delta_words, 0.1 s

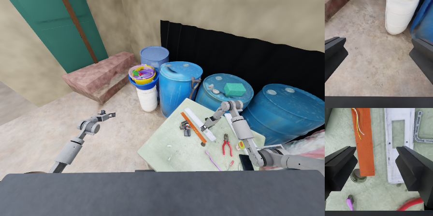R 374 834 446, -2 100 8, 91 -2 41, 51. L -488 783 578, 0 67 74, 100 -2 3, 74. Base. Camera 937, 0 77 64, 100 1 0

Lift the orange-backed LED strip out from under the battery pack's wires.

R left 9 down 24 near 25 tipnear 4 ccw 2 tipright 1 open 3 L right 0 B500500500
